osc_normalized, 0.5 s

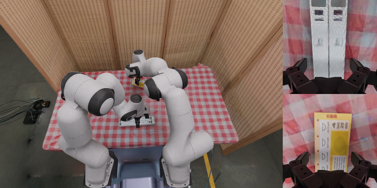R 658 -12 39, 0 -1 -100, -94 33 0, 85. L 286 3 20, 0 0 -100, -100 -7 0, 85. Camera -191 -29 1116, 55 0 -84, 0 -100 0

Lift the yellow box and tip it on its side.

[0.001, 0.001, 0.001, 0.000, 0.000, 0.000, -1.00, 0.003, -0.005, -0.005, 0.000, 0.000, 0.000, -1.00]
